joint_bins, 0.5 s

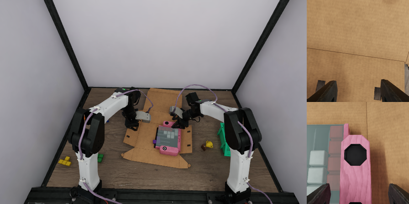R joints 18 117 82 -35 -35 -59, 396 -78 54, 8 62 -78, 99 -14 0, 56. L joints -21 112 92 -68 10 67, 343 145 91, -3 -17 -98, -100 -4 4, 42. Camera -130 48 804, 68 0 -73, 2 -100 1

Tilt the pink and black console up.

127 129 129 127 128 127 163 151 145 156 111 109 131 155
